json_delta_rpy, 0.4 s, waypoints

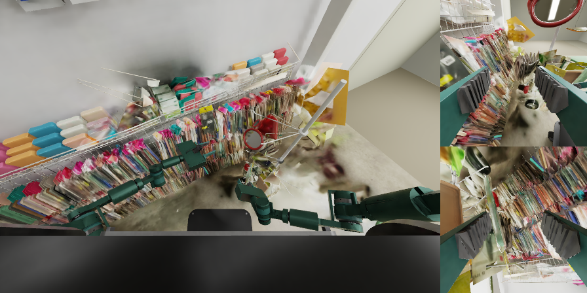R 336 -149 703, 72 12 -68, 13 94 31, 65. L 479 53 877, 52 -80 -29, -84 -54 -3, 59. Base. Camera 60 -2 1590, 51 0 -86, 0 -100 0

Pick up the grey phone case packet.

{"right": {"position": {"x": 0.0, "y": 0.1, "z": 0.0}, "grip": 0.80}, "left": {"position": {"x": 124.6, "y": 72.3, "z": 49.4}, "rotation": {"roll": 1.0, "pitch": 7.8, "yaw": 24.7}, "grip": 0.75}}
